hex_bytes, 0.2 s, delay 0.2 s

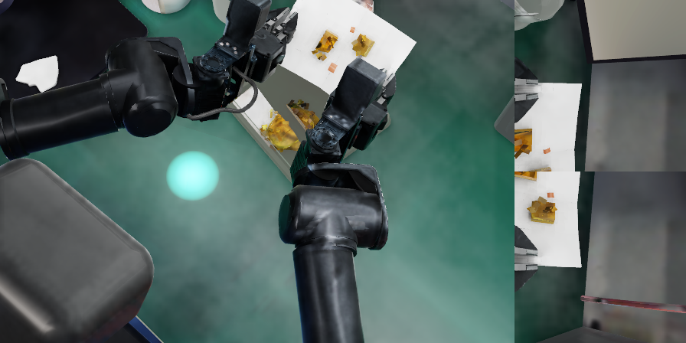R 188 1079 536, 53 40 75, 81 0 -58, 9. L 44 1079 641, 54 40 74, 81 -1 -58, 9. Camera 1227, 0 94 34, 100 0 0

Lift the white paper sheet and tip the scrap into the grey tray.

81480D7E57F594A800FFF8037FA7E280D92A810FFF
